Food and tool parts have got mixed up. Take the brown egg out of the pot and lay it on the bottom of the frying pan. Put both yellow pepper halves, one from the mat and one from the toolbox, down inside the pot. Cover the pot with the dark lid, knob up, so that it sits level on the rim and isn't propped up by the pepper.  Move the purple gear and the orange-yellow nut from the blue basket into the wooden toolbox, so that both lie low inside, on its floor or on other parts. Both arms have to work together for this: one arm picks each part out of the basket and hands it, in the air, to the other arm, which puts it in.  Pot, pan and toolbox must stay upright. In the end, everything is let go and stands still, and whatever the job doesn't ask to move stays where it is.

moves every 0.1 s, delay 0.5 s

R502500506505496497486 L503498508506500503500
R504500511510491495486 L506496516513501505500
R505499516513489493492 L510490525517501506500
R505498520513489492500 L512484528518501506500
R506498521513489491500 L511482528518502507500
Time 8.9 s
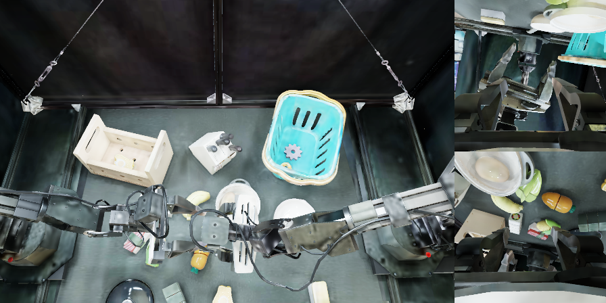C564 R500681291440577522492521403061 L496670289596528502494515599062

R506496520512489491500 L509482528518502508500
R506495517511488492500 L507481529518503508500
R504493517510488492500 L505480529517503509500
R505493515509488491500 L504479529517504509500
R507494516509488491500 L502478529517504510500
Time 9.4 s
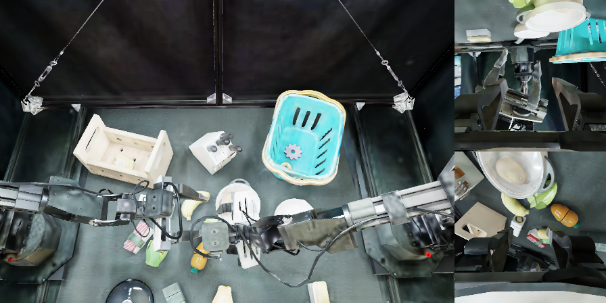C564 R503682295445579526511538408048 L497671298592538507496491600062

R507492514507487491500 L500477528516505510500
R507492513506487491500 L499478529516506511500
R507492511504487491500 L497478529514506511500
R508493509503487491500 L495479528513507511500
R508493505502486491500 L493480526512508512500
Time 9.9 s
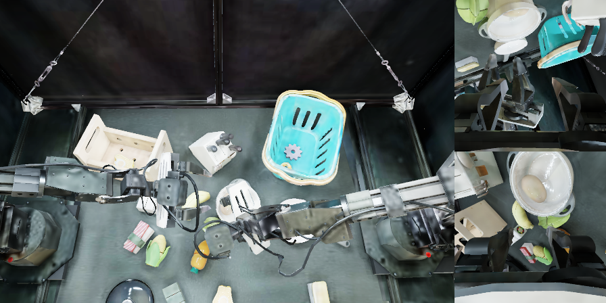C564 R507683303453583530538549422048 L498667310585551514506464593062

R508493503500485491500 L492479526511508512500
R508493500498485492500 L491481525510508513500
R507493499497485493500 L490483525509508513500
R506494495495486494500 L488487524507509515500
R505494493494486495500 L486488524507510515500
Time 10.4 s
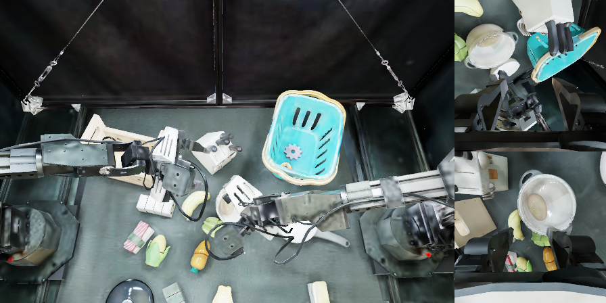C564 R512685307463588528565546440048 L495663323573565520527445579062

R502493495495492498500 L485488523505510515500
R498492498497498501500 L485490521504511515500
R496491500 L484491519503512515500
R496491501 L483493518502512515500
R496491501 L481495517500512515500
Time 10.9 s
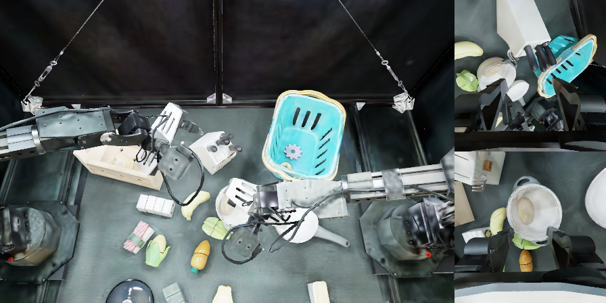C564 R517686306472594517585533459048 L488659334559578521552444564062

R496491502 L481496517499512514500
R497494501 L479498515498513515500
R498496501 L480499514497513514500
R499498500 L479501514495513514500
L478502513494513514500
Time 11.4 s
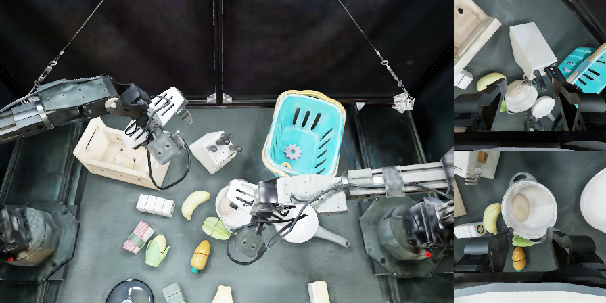C564 R518686305473596513588530463048 L479659343539591517577458548062

L477505512492514513500
L477506510491514512500
L477508509490513511500
L477508508490513510500
L486504505493508506500
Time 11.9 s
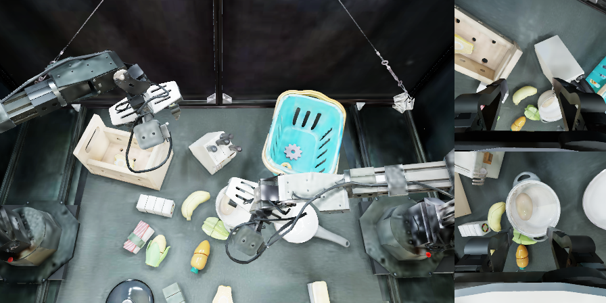C564 R517684306472595513587531462048 L468661350517598506594482530062

L488503504493507505500
L489503504493507504500
L488503503493507504500
L491501503494505503500
L494500502495505502500
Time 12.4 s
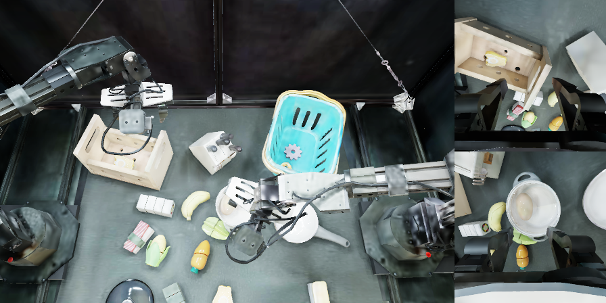C564 R517684306472595513587531462048 L457667354497600491599504510062

L495499501496504502500
L495498502496503501500
L494499502496503501500
L495499502496504501500
L496498501497503501500
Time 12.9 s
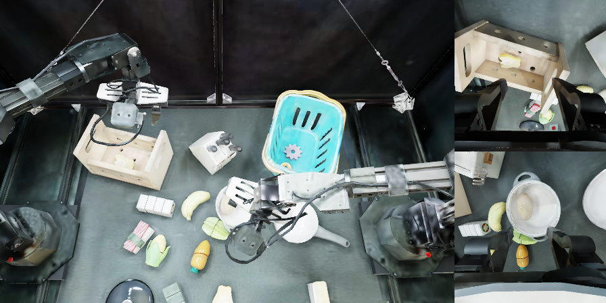C564 R517684306471595513587531462048 L451671356488597481599512499062

L498496500
L501494500
L502494501
L502494501
L501494500
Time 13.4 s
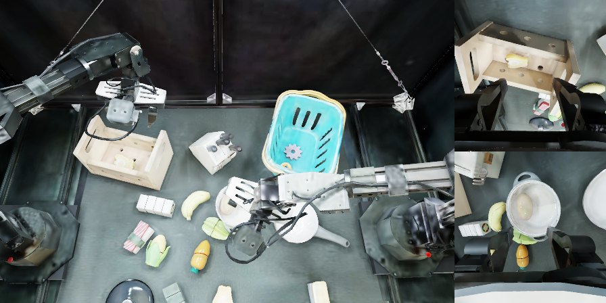C564 R517684306471595513587531462048 L448673356484596475599515493062

L501494500
L501495500
L501496500
L501497500
L501498499
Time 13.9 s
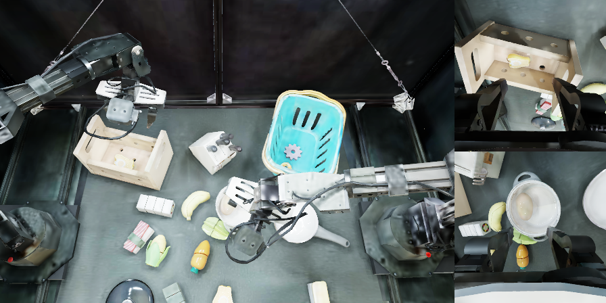C564 R517684306471595513587531462048 L448673356483595475598516492062

hold
hold
hold
hold
hold
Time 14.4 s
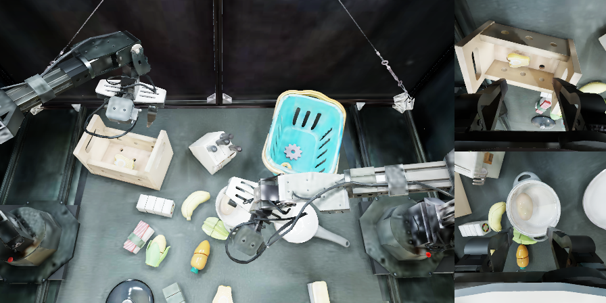C564 R517684306471595513587531462048 L448672356483595475598515492062

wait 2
R497507503
R494514508
R491526514500499500500
R490534517
R493528513
R496525510499499499500
R496523508
R497523506
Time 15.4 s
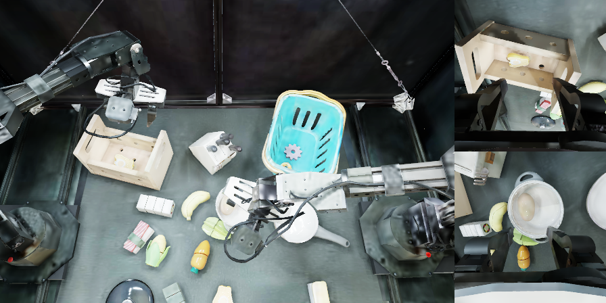C564 R515686307470595513587532463048 L448672356483595475599515492062

R498520504
R498518503
R497516503
R498511503
R498510503
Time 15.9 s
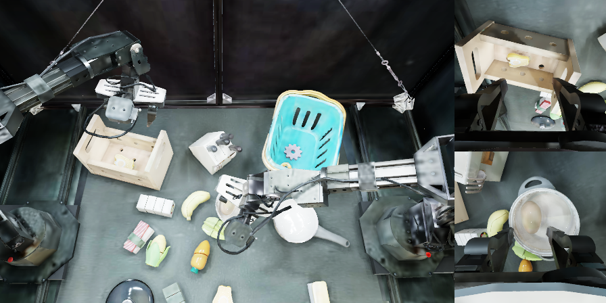C564 R511696312469594512588533464048 L448672356483595475599515492062

R498510502
R497510503
R497510503
R499511503
R499509502
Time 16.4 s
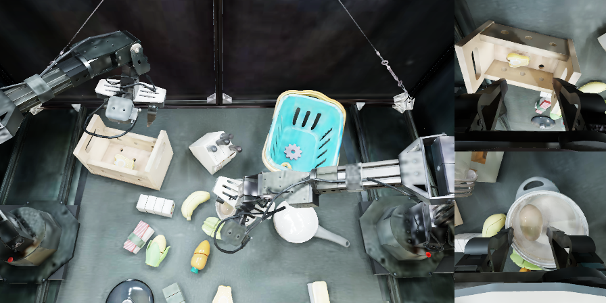C564 R509701313470595512588532464048 L448672356483595475599515492062

R500506502
R500504502
R501503502
R501504502
R501503501
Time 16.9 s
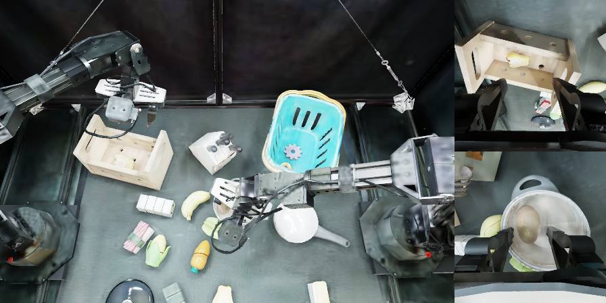C564 R508704313470595511588532464048 L448672356483595475599515492062

R501502501
hold
hold
R500500500500500500460
R501501500500500500460
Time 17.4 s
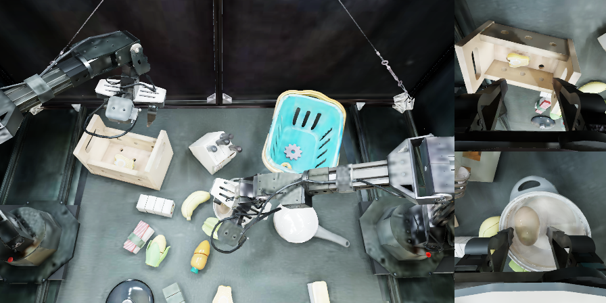C564 R508705314470595512588532464048 L448672356483595475599515492062

R502501499500500500466
R502501499500500500466
R503502499500500499466
R502502499
R502502499
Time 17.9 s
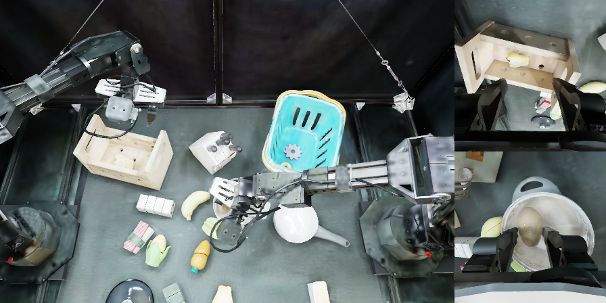C564 R507705314470595512588533464035 L448672356483595475599515492062

R503502499
R502502499
hold
R502501500
hold
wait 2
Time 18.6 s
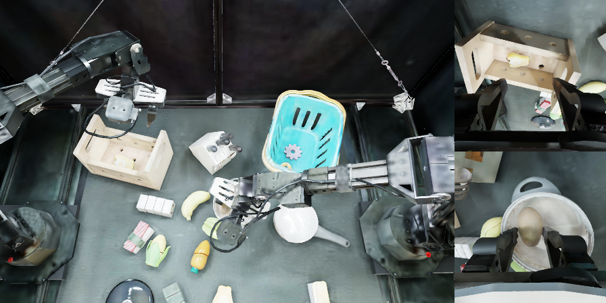C564 R507705314470595512587533464035 L448672356483595475599515492062

R504493499
R507486497
R509473495
R509462494
R512452492498501499490
R516448490496503495490
R523461488495503494490
R527475488496502496490
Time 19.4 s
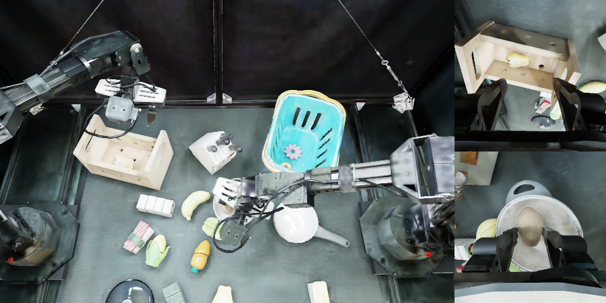C564 R511704314473595512588530464035 L448672356483595475599515492062

R532486487497502497490
R522492491498501498490
R523496490498501498490
R528499489498501498490
R535502487498501498490
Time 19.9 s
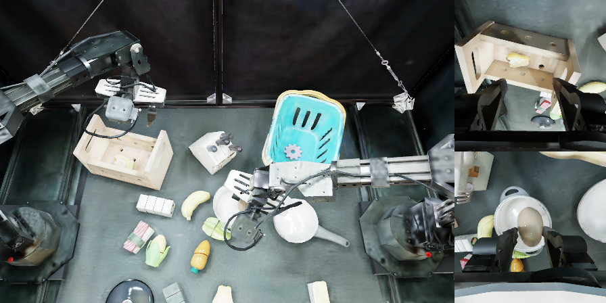C564 R521690311481598509589521459035 L448672356483595475599515492062

R523500490
R523502490498501499490
R527505489497502498490
R533508488497502497490
R527514490497502495490
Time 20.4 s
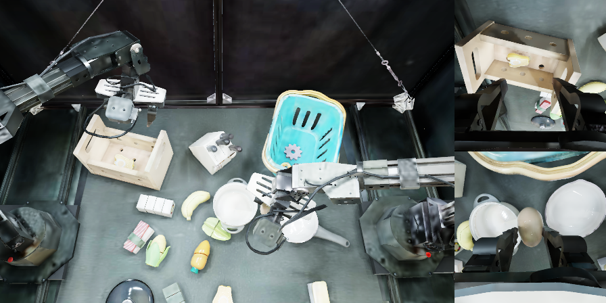C564 R535689307488599506589513456035 L448672356483595475599515492062

R518519492496503494490
R511520494496503494490
R505515497498502496490
R500513499
R499513499
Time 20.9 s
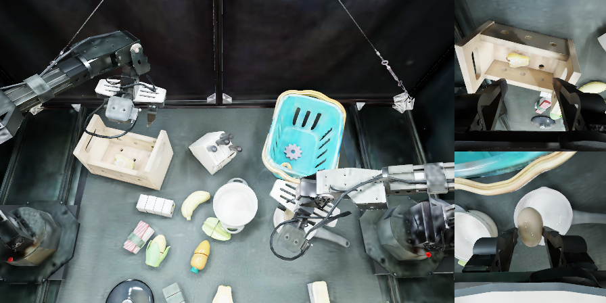C564 R549692304494600503588507453035 L448672356483595475599515492062

R498513499
R498511500
R497508501
R496507500
R495508500
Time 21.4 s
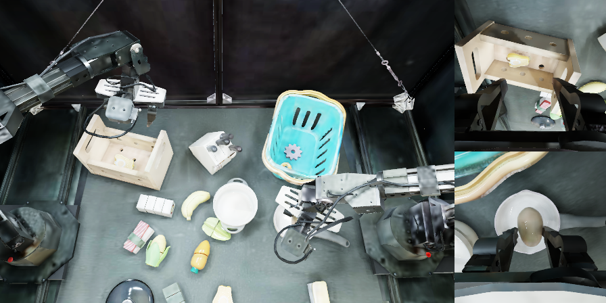C564 R554699302500600500587500450035 L448672356483595475599515492062

R495508500
R495507500
R497505500
R498503500
R497502500
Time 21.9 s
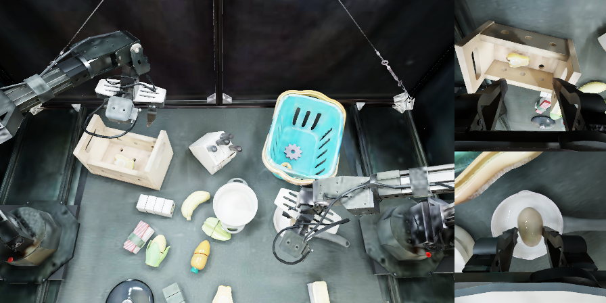C564 R554703302500600500587500450035 L448672356483595475599515492062

R497502500
R497502500
R497501500
R497502500
R497501500
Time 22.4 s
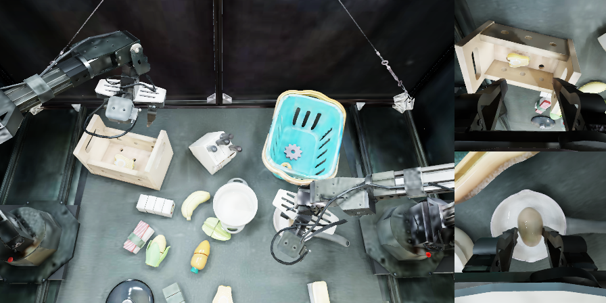C564 R553705302500600500587500450035 L448672356483595475599515492062

R497501500499500501520
R498501500499500501520
R498501500500500501517
hold
hold
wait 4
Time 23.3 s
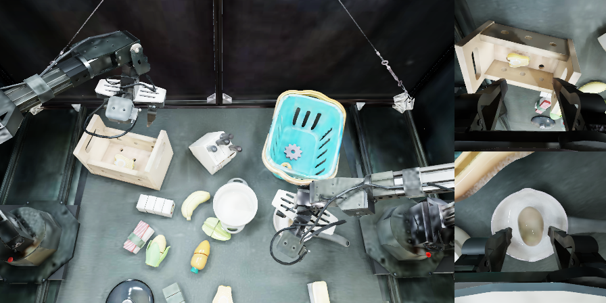C564 R553706302500600500587500450053 L448672356483595475599515492062

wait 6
R500491500
R500484500
R499477500500502500508
R496473500500504501508
R494478500501511501505
R493484499501517501500
R491488498501520501500
R490489495501520501500
R488490493501520501500
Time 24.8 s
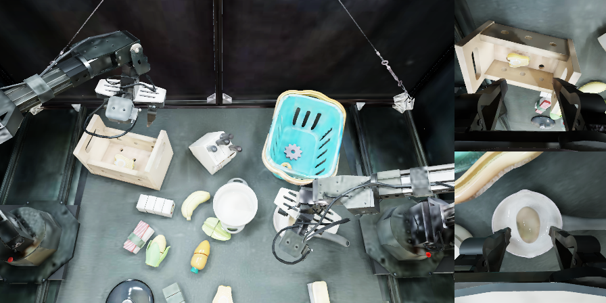C564 R554701302501600500586499449058 L448672356483595475599515492062

R487490492501520501500
R485492491501521500500
R484493489501520500500
R481494487501520500500
R481494486501520500500
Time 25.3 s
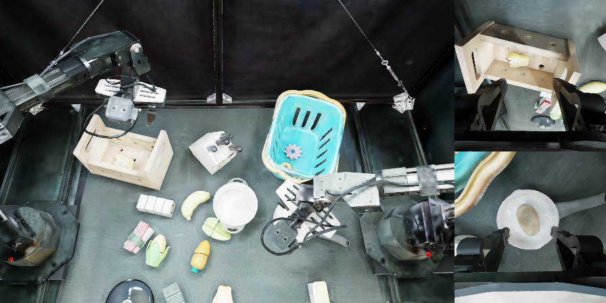C564 R553696301501600500568499426061 L448672356483595475599515492062

R479494484501520500500
R477494484502520500500
R475495481502520500500
R474495480501520501500
R472496478501519501500
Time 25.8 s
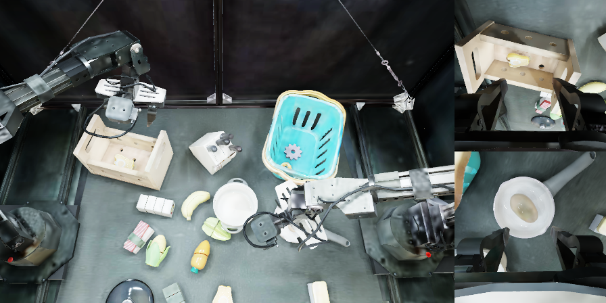C564 R548694297503600501538500408061 L448672356483595475599515492062

R471496478501520500500
R471496478501520500500
R471496477501520501500
R472496478501519501500
R473497478501519501500
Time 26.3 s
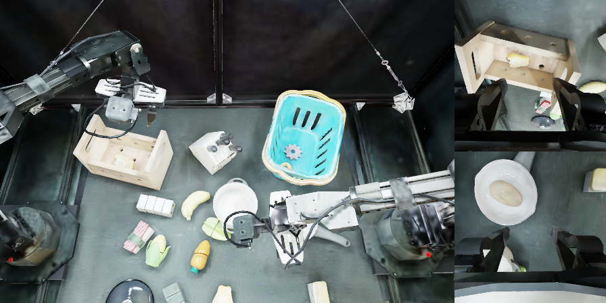C564 R540693289505600502504501400061 L448672356483595475599515492062

R472497477501520501500
R470496476501520501500
R471497475501520501500
R471496476501520501500
R473497478501520501500
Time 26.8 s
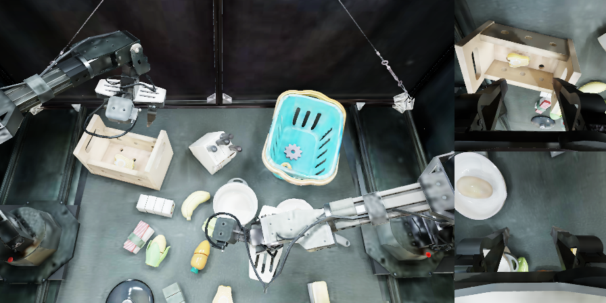C564 R530693280507600501471503404061 L448672356483595475599515492062

R475497479501520501500
R477497481501520502500
R478497482501520502500
R480498484501520501500
R482498484501520501500
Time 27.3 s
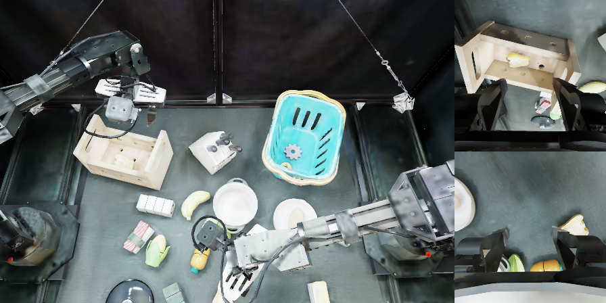C564 R520694271509600500441506420061 L448672356483595475599515492062

R484498486501520501500
R485498488501521502500
R488498489501520502500
R489498490501520501500
R490499491501520501500
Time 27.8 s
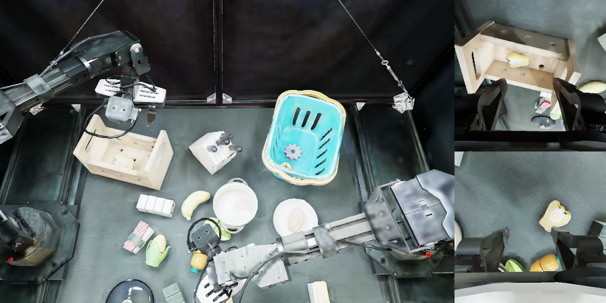C564 R512695264510599499417508445061 L448672356483595475599515492062

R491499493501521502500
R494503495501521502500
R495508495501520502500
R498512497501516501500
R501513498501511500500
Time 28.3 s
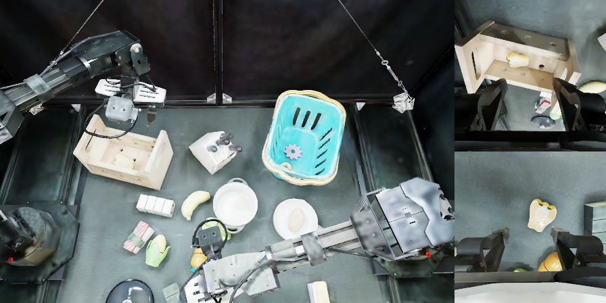C564 R508698260511599498403510476061 L448672356483595475599515492062

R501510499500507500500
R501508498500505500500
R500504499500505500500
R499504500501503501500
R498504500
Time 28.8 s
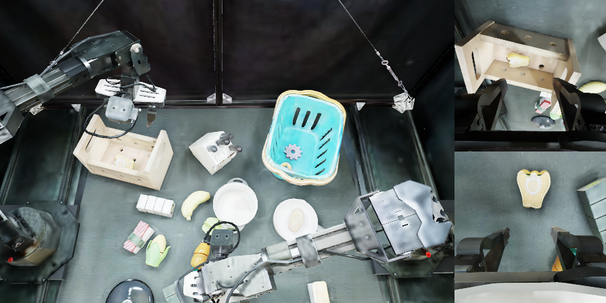C564 R506702259509599496401510507061 L448672356483595475599515492062

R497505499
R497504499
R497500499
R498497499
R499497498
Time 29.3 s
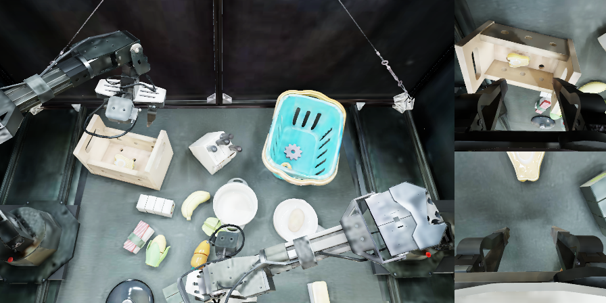C564 R507707258510599495402511514061 L448672356483595475599515492062

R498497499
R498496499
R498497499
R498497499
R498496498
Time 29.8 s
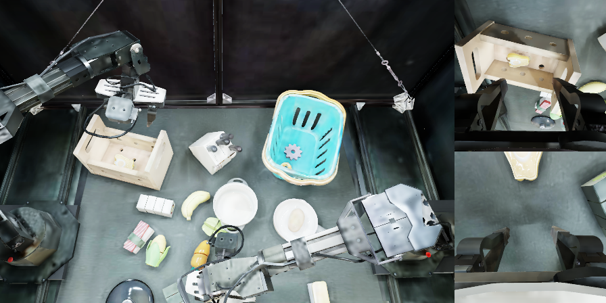C564 R506709258510599495402511515061 L448672356483595475599515492062

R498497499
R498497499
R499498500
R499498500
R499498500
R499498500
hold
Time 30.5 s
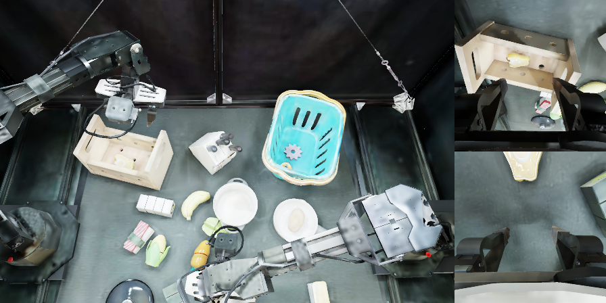C564 R506709258510599496402510514061 L448672356483595475599515492062

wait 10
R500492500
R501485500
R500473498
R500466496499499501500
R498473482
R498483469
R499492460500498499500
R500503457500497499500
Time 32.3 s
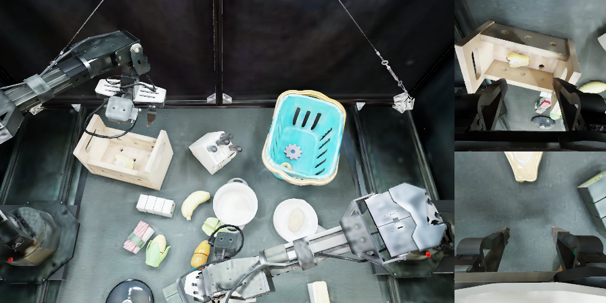C564 R506705258509599496401510514061 L448672356483595475599515492062

R500514459501498498500
R501519464
R501516474
R502520486501499498500
R502523494
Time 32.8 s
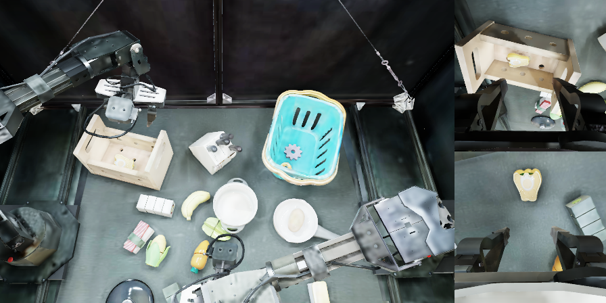C564 R505694248507600495401507513061 L448672356483595475599515492062

R502525498
R505525498501499497500
R506524499501499496500
R507522499501499496500
R506521499501499497500
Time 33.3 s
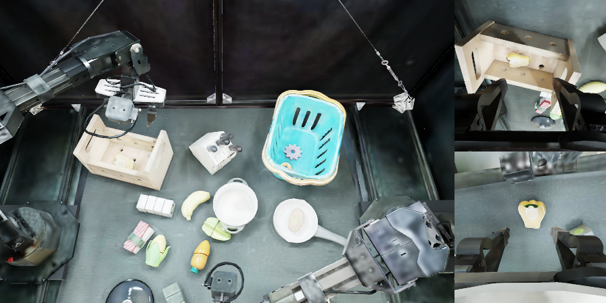C564 R505697236507600495401507511061 L448672356483595475599515492062

R505521499
R505521499
R505519499
R506516499
R506513499
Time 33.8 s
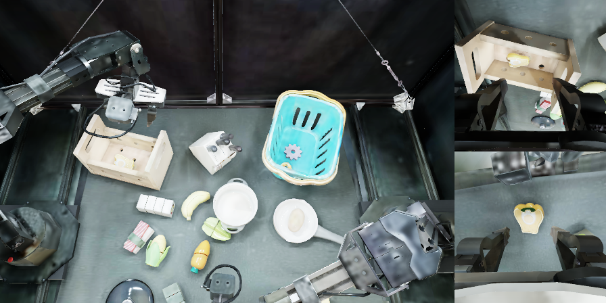C564 R504702236507600495401507511061 L448672356483595475599515492062

R506512499
R505512500
R506512499
R505509500
R503506500
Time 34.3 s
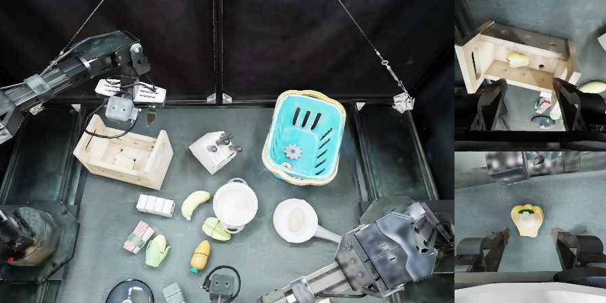C564 R504705236507600495401507512061 L448672356483595475599515492062

R502503500
hold
hold
hold
R501504501
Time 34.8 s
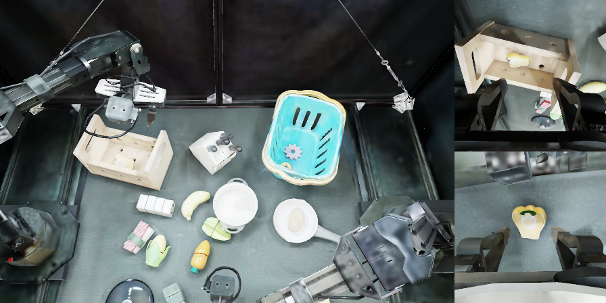C564 R505707235509600495401509511061 L448672356483595475599515492062

R501506501
R501506500
R500506500
R499506500
R499507500
R500508500
R499507500
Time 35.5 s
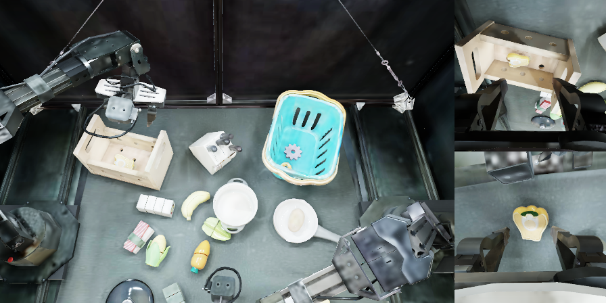C564 R505709236509599496401510511061 L448672356483595475599515492062

R500500500
R500500500
hold
hold
R498499499
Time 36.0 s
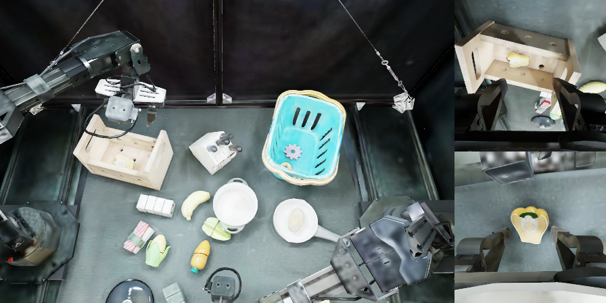C564 R505711235509600496401509511061 L448672356483595475599515492062

R498499499500500501500
R498499499
R498499499
R499499500500501501460
R500499500500501500460
R499499501500501500460
R500499501500500500460
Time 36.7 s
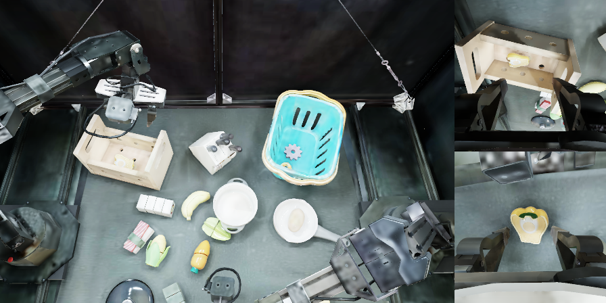C564 R505711235509599496401509511061 L448672356483595475599515492062

R498498500500500501460
R500500501500501500460
hold
hold
hold
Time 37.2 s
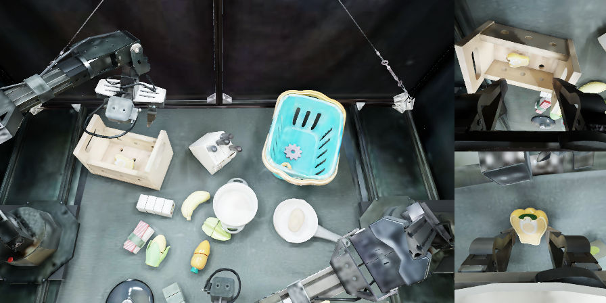C564 R505711235508600495401509511040 L448672356483595475599515492062

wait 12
R500491499
R500482499
R499476500500496500490
R496471499500492501490
R495473501500485502490
R495476502500481502490
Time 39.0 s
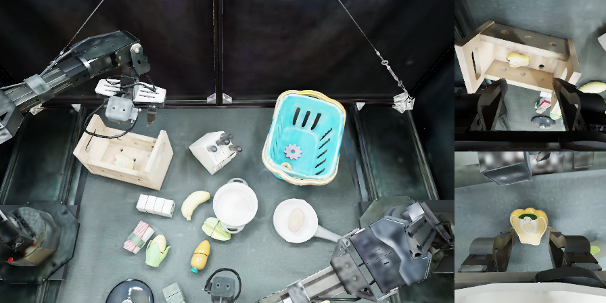C564 R505711235509600496401509511040 L448672356483595475599515492062

R496479504501478501490
R496479506501478501490
R497480509501478501490
R497480512501478501490
R497481515501478501490
